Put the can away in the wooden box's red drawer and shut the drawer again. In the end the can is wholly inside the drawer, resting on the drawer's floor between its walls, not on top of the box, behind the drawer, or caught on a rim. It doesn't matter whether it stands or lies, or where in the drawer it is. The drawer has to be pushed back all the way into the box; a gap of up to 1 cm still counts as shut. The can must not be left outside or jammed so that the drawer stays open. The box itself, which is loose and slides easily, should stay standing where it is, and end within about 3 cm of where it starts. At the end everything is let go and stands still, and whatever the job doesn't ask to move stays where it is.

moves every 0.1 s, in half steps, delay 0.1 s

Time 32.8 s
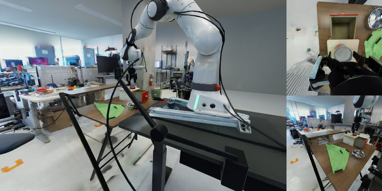C515 R470546532503600499450501413089e526420448

R497502497502500507460
R497502497502500507460
R499504497502500507460
R499504496500498506460
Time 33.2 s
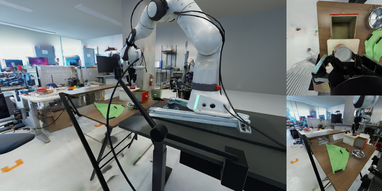C515 R470546533503600500450501413066e526420448

R502504492501498504460
R504504493
R505504491
R505504491
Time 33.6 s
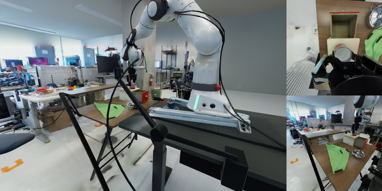C515 R469546533500600501450500413066e526420447

R504504493
R510492488
R514478488
R533472475
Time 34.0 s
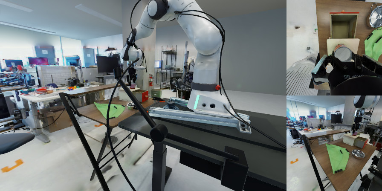C515 R470546532500600501451500413066e527419447

R552466466
R567470460
R569472459
R562474461
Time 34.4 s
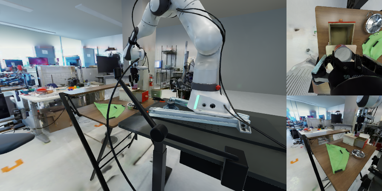C515 R476546527500600499450499413066e529414445

R543472476
R535474482
R529474488
R527476494
